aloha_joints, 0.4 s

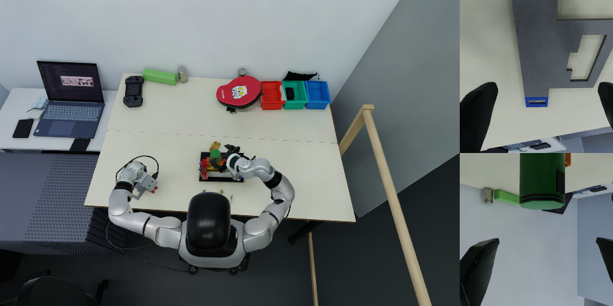R joints -63 -45 23 -19 -71 -67 39, 319 1 243, 60 62 -50, -72 69 -1, 81. L joints -44 81 -54 20 25 -25 -67, 269 357 53, 11 23 -97, -90 45 0, 81. Camera -155 -40 1126, 48 0 -88, 3 -100 2
[-0.762, 1.409, -0.935, 0.354, 0.439, -0.440, -1.175, 0.99, -1.108, -0.791, 0.405, -0.330, -1.237, -1.161, 0.688, 0.99]

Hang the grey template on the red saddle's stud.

[-0.737, 1.337, -0.965, 0.441, 0.506, -0.429, -1.091, 0.80, -1.108, -0.791, 0.405, -0.330, -1.237, -1.161, 0.688, 0.99]
